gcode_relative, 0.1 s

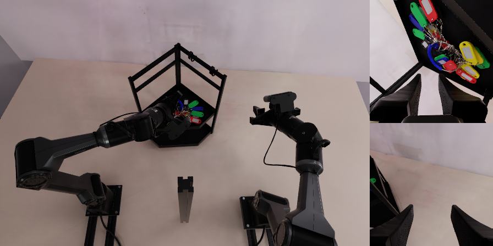R 294 -264 267, 79 26 -56, 31 -95 -1, 53. L 281 61 255, 74 -16 -66, -43 63 -64, 24. Camera -162 -24 911, 50 3 -87, 8 -100 1

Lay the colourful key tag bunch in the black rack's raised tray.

T1 G91 G1 X0.0 Y0.0 Z0.0 A0.0 B0.0 C0.0 S53.7
T2 G91 G1 X-0.3 Y-0.3 Z-0.4 A0.0 B0.0 C0.0 S24.9
